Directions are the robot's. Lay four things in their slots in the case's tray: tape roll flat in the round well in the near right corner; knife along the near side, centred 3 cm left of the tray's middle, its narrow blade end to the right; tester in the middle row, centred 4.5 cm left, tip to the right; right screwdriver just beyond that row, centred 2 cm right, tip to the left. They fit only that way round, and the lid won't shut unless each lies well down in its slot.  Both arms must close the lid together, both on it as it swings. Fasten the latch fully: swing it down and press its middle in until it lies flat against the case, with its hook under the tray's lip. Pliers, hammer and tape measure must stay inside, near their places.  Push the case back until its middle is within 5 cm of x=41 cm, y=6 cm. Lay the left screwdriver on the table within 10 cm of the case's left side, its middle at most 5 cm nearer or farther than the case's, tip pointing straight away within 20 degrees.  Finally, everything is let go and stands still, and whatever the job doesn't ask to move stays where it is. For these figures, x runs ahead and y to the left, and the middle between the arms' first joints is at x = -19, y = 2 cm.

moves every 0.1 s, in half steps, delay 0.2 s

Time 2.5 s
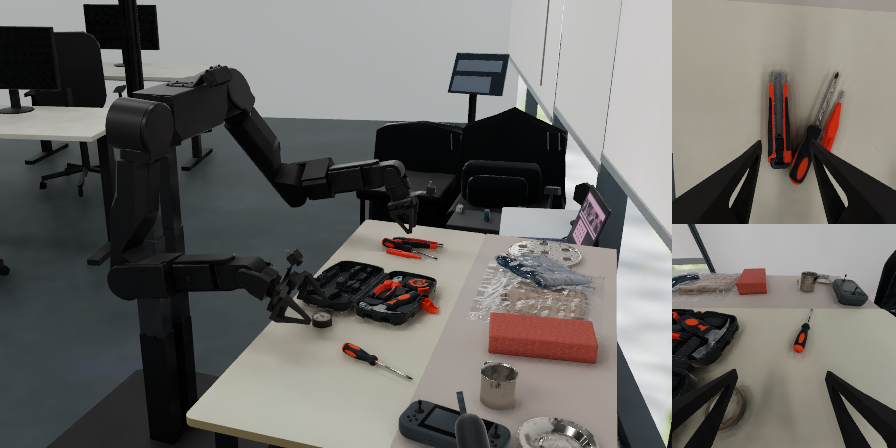C520 R489682619586539467465499406099e373677652 L552687759531594489472498404056e467656798

L504498499
L504498499
L504498499
L504496499
L504496499
L504494499
L504496502
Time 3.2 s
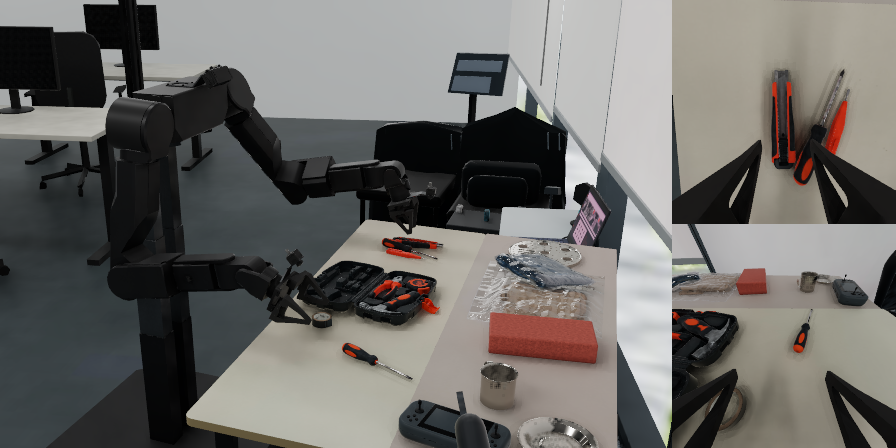C520 R489682619586539467465499406099e373677652 L553687760532594490472499404056e467655799

L502498503
hold
hold
hold
L497510499
